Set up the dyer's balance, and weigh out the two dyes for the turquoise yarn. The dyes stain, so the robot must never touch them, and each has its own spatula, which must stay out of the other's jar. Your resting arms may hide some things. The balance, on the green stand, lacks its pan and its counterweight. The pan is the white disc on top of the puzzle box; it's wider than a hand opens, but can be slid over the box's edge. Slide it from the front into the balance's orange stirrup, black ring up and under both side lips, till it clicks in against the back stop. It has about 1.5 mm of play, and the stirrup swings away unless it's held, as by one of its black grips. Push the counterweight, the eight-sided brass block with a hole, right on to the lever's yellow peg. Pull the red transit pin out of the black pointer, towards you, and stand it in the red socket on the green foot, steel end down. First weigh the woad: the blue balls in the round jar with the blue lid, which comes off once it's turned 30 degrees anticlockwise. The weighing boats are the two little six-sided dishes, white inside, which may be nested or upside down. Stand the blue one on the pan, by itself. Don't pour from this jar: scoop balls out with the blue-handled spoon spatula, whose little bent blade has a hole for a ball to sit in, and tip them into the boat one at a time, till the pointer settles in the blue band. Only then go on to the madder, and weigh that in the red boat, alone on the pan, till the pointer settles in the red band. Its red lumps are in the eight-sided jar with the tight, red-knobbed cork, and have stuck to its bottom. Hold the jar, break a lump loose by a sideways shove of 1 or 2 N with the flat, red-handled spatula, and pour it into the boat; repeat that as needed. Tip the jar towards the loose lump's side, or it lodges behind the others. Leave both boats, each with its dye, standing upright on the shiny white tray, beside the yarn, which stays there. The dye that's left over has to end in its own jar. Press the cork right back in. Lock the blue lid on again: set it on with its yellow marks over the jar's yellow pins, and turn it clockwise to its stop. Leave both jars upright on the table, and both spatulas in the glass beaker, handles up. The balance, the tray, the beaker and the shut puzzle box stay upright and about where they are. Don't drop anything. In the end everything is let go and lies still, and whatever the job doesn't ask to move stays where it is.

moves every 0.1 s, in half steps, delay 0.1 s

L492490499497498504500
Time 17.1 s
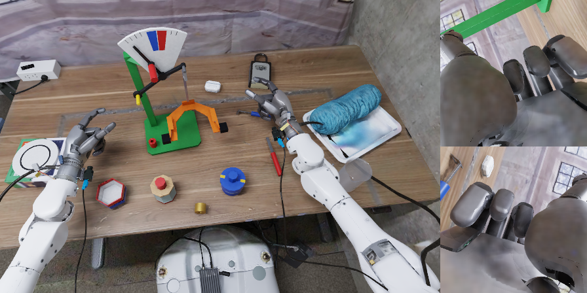C560 R524659394407492536470459414095e586638258 L415661365579501561444538573095e402632219

L482480499493494507500
L462456497486488512500
L449438493481484518500
L443430492478484523500
L443434492476484525500
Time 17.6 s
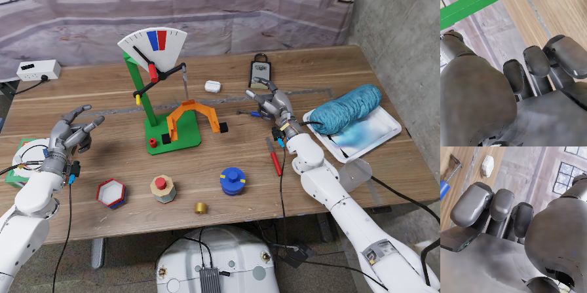C560 R524659394407492536470459414095e586638258 L407654364572516567433540562095e395625214

L440452493476482525486
L440466493478482525486
L438488493476482525479
L438498495476482525486
L437498499476480525479
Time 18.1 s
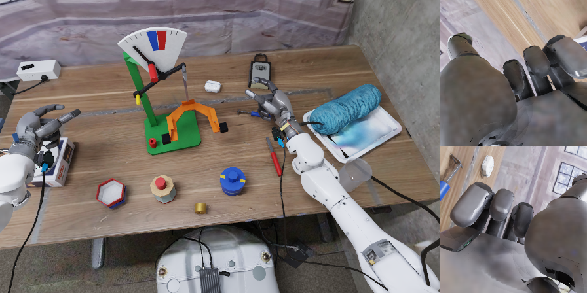C560 R524659394407492536470459414095e586638258 L391648362554545571416536541069e385612215

L439500501478480525486
L441504502478482523481
L441510502477482523487
L441522502477482523487
L445532502479482521494
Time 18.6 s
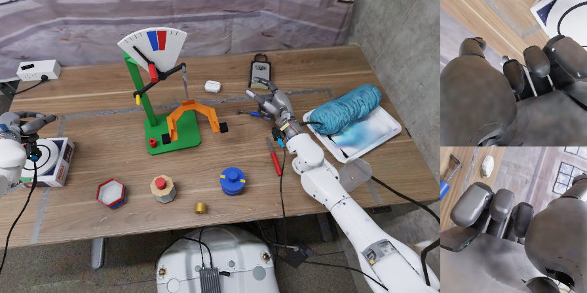C560 R524659394407492536470459414095e586638258 L374652361529569566404523518034e383608224

L465526503486488512500
L469532504486490510500
L459542502486488516500
L462548501484488514500
L472546500486490510500
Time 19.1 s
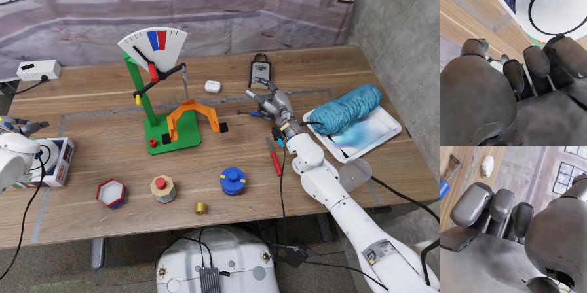C560 R524659394407492536470459414095e586638258 L364661360512581557401511504029e386611235

L473536502488490510500
L480534501491492509500
L484526502493494507500
L484520500493496505500
L488516500495496503500
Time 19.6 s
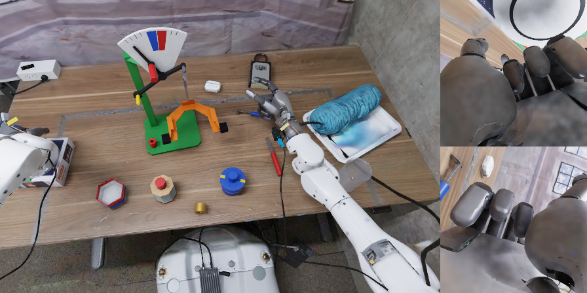C560 R524659394407492536470459414095e586638258 L358670360501586550400504497029e390614241

L490514501497496504500
L492514501497498504500
L492512501495498503500
L492510501495498503500
L494510501
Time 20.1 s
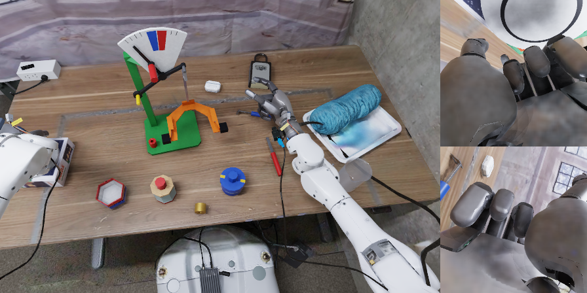C560 R524659394407492536470459414095e586638258 L355673360497588548400500494029e391614244

L496506501
hold
hold
hold
L501504510
L498510516
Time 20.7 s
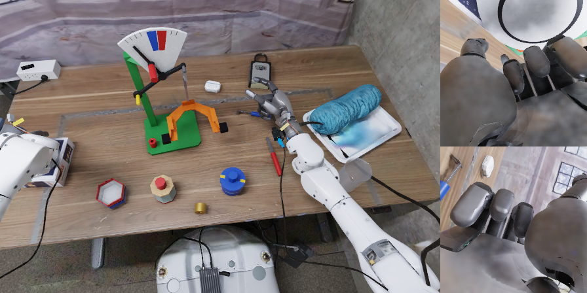C560 R524659394407492536470459414095e586638258 L354674360497588547400499494029e392614245

L497520522
L497528524
L500530516
L501528506
L500516500
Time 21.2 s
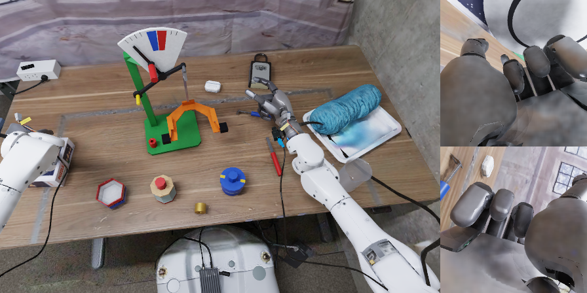C560 R524659394407492536470459414095e586638258 L354680364497588547400500494029e394615249

L500506498
L500500486
L500500472
L500502458
L501504452
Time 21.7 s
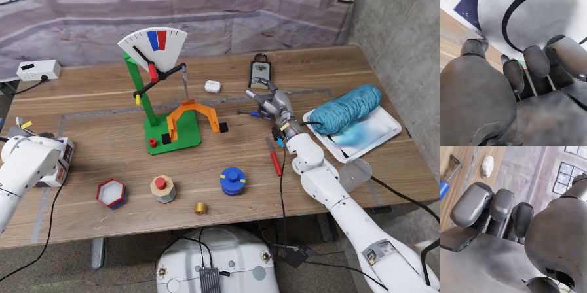C560 R524659394407492536470459414095e586638258 L354681362497588547400500494029e393616247

L501506448
L502506446
L502508458e501514466
L502508472e505516479
L504504486
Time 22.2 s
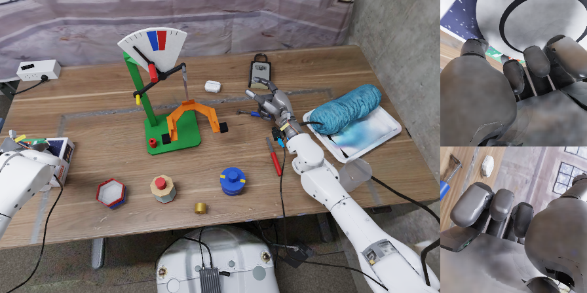C560 R524659394407492536470459414095e586638258 L354680352496588548400499494029e391617237

L503498494
L498476500498498498500
L493456503501498496500
L469448493508494487500
L445456478511490479500
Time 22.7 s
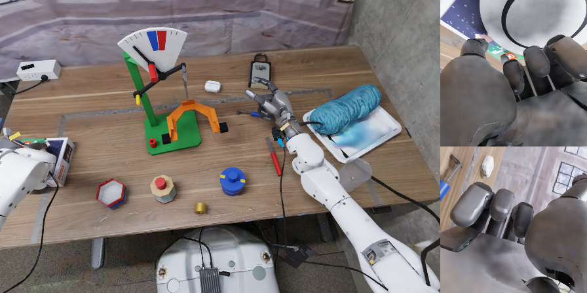C560 R524659394407492536470459414095e586638258 L354676351499588547400503493029e390617236

L451476475506492487500
L452484471508490485500
L451490465510490475500
L439486461509488481500
L438484457511486479500
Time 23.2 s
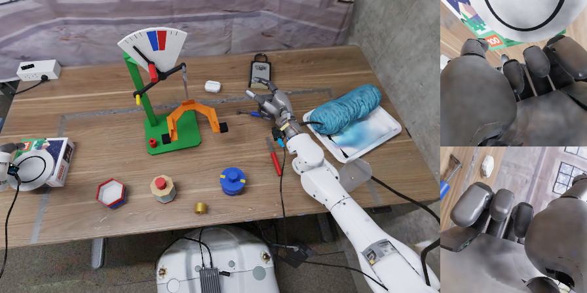C560 R524659394407492536470459414095e586638258 L343670345510583554403521486029e385611228

L448492452512486469500e481468453
L447494446513484467500e485472451
L453494449514484470500
L475504452515484466500
L484508453515482466500
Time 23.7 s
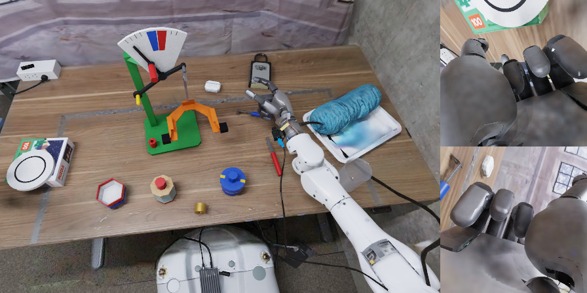C560 R524659394407492536470459414095e586638258 L333669335525571566415548480029e383607218

L490510454515482466500
L492508456515484466500
L492508456515484466500
L492508456513484466500
L500512456513484466500
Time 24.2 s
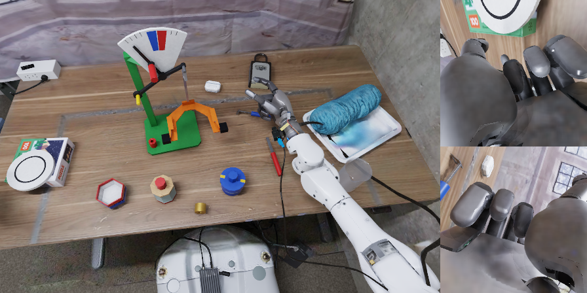C560 R524659394407492536470459414095e586638258 L333671326535552578436574478029e385611210

L508514459515484466500
L524520461515484466500
L534524462515484466500
L545526466513484466500
L547524470512486469500
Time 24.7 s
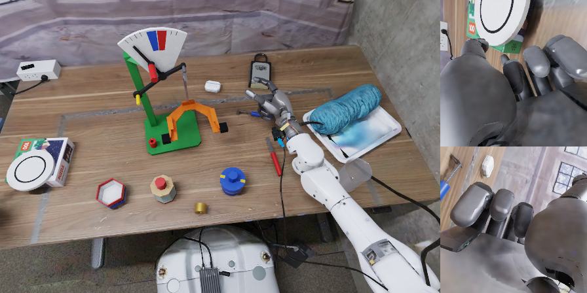C560 R524659394407492536470459414095e586638258 L339675317536530588465592483029e390617203

L535518479509490479500
L529514484506492485500e518512474
L528512488506494485500e516508476
L526516486504496488500
L522514487504496488500
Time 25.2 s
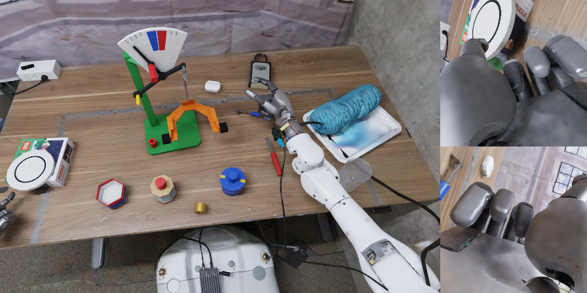C560 R524659394407492536470459414095e586638258 L348680313534517593483598488029e397623197

L516506490505496491500
L511506492503496494500
L513506494503496494500
L513504496503498494500
L511504494503498494500
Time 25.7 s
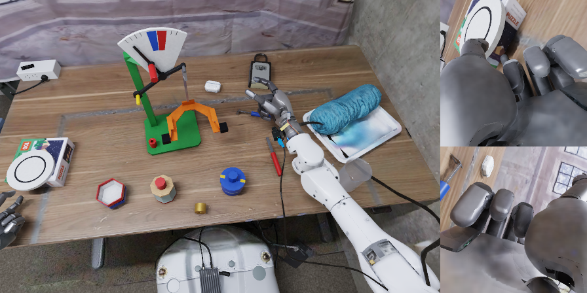C560 R524659394407492536470459414095e586638258 L352682312532512594490599491029e400625195

L509502493503498494500
L507502495
hold
hold
hold
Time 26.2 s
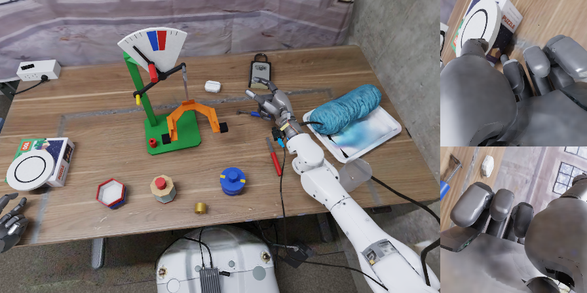C560 R524659394407492536470459414095e586638258 L353683311531510594493599492029e401626194

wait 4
L498498514
L496498528
L499498524
L501500524
L501502522
L503500525
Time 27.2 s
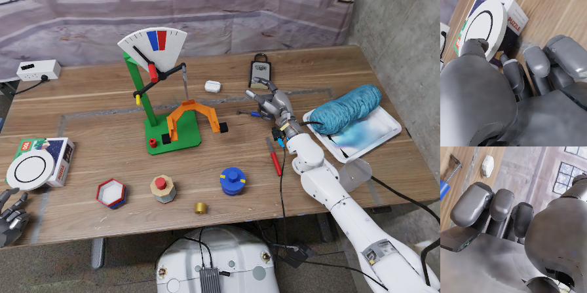C560 R524659394407492536470459414095e586638258 L353682315531510594493599492029e400627197

L501500520
L501500518
L500500512
L500502512
L502502514
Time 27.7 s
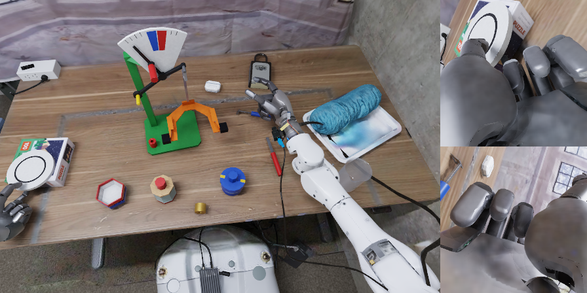C560 R524659394407492536470459414095e586638258 L354682319531510594493599492029e400627200

L502502514
L501500508500500500472
L499502504500500500472
hold
hold
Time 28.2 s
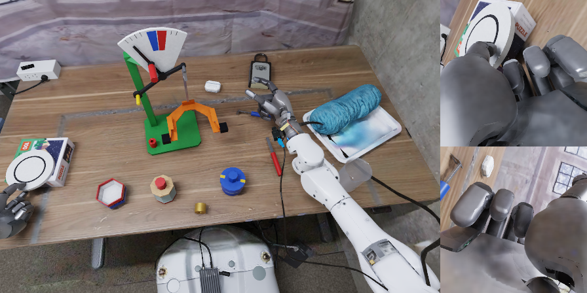C560 R524659394407492536470459414095e586638258 L354683321531509595493599492006e400627201

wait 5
R497492493503496496500 L501492494
R496484487505492493500 L499482490
R490466472510484485500 L505462482
R486456460513476480500 L507446477
R484460455515474478491 L527442482500502500496
R488472458515476480491 L544446488500504500496
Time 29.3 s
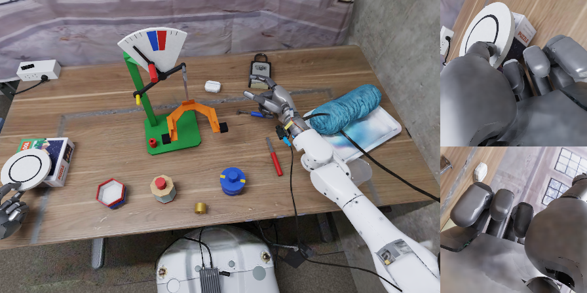C560 R522652389403500524478469408093e592635258 L356675318531510594494599492006e400627198

R490486468510482485500 L543462494e502490472
R492496475510486487486 L547468499500506500496e500488472
R488502472510484485485 L559474498498506502496
R488502470510482483494 L572470504500508502496
R495500481508488489500 L554478504
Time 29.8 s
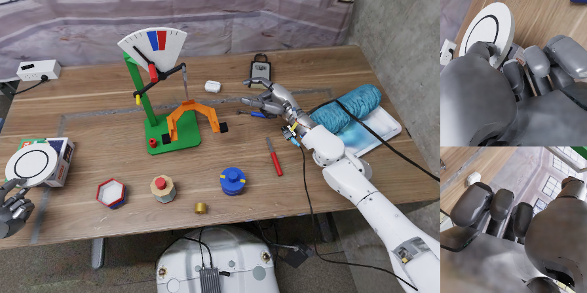C560 R519650380401511508489481402070e598631258 L368666318535510593493599492006e401626193

R495500481508488489487 L554478506500506500496e491482477
R490506474510484487486 L562478505498506498496e486474474
R490504472512482486495 L576478503498508500496
R494502483508488489500 L555488500498506500496
R494508483508488489493 L558484504500506500496e483472479
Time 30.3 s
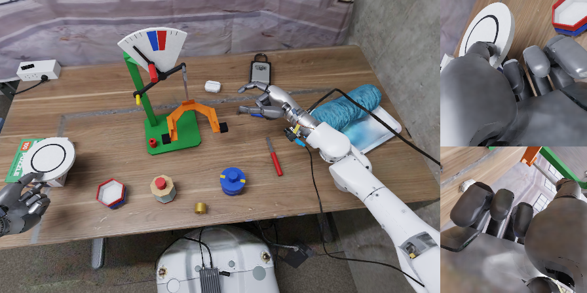C560 R517650374402521497500489401056e600629260 L382660319539510591493599492006e401623189

R490516474510486485493 L564484505498506500496e477462478
R488522470510484483500 L583486502498510500496
R493514481506488489500 L559494498498506500496
R494518483505488491500 L558490502498506500496e479468489
R493526479510486489500 L566490505498506500496e471458492
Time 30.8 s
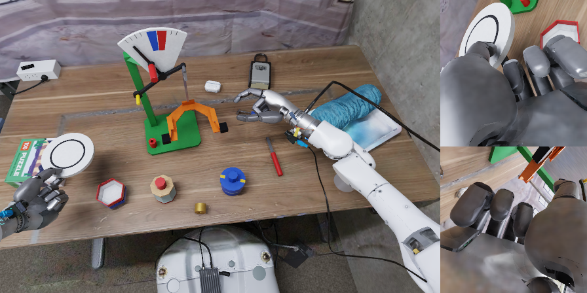C560 R515653369406532488511495401049e601627262 L395656321543511590493599492006e398619186

R492534475510484485500 L582492504498510500496
R492524483505488491500 L563498499498506498496
R493512491505492495500 L562492503500506498496e477468503
R495510493505494495500 L568488506500506500496e468458510
R495512489503494494500 L585492502498510500496
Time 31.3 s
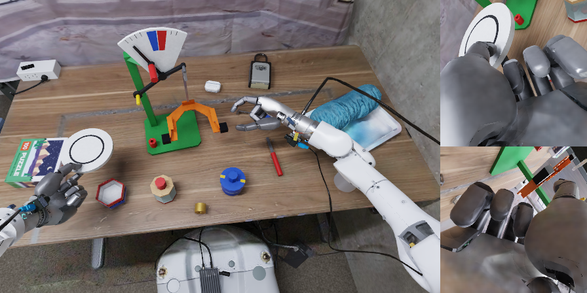C560 R513659364410540481521500402049e600627265 L410654323546510588493599492006e393612186

R497508493 L563500499496508499496
R498504498 L562494503498506498496e475468521
L568488508500506500496e465458529
L585490502498510500496
L563498499498508498496
